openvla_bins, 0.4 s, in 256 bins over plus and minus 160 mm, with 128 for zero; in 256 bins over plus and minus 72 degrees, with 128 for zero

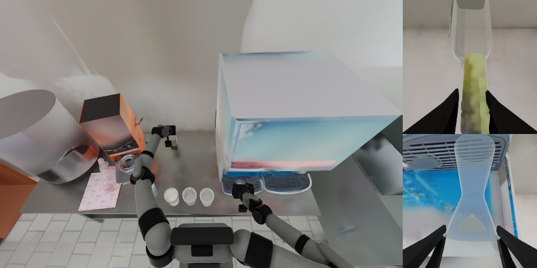R 219 285 912, 3 -19 98, -100 -2 3, 61. L -222 -29 1157, -2 -8 100, -100 4 -1, 30. Camera 1143, -3 -64 -77

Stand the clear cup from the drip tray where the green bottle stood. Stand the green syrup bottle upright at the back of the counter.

61 119 126 130 130 130 59 129 138 146 127 128 127 0
